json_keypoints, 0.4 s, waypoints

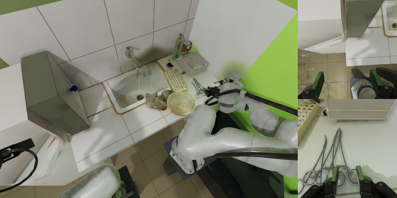R 273 -675 18, 82 -3 -57, -4 -100 0, 39. L 203 360 487, 50 0 -86, 0 -100 0, 91. Camera -81 39 961, 45 -25 -86, -48 -88 0
{"right": {"points": [173.9, -670.5, 85.6, 274.1, -645.0, 17.8, 271.6, -704.1, 17.7]}, "left": {"points": [142.5, 360.1, 590.5, 202.7, 304.7, 486.7, 203.1, 415.4, 486.9]}}

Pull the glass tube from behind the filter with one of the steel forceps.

{"right": {"points": [172.3, -671.6, 98.7, 271.7, -646.4, 29.7, 269.3, -705.4, 30.0]}, "left": {"points": [142.6, 360.2, 590.6, 202.6, 304.5, 486.8, 203.1, 415.3, 486.8]}}
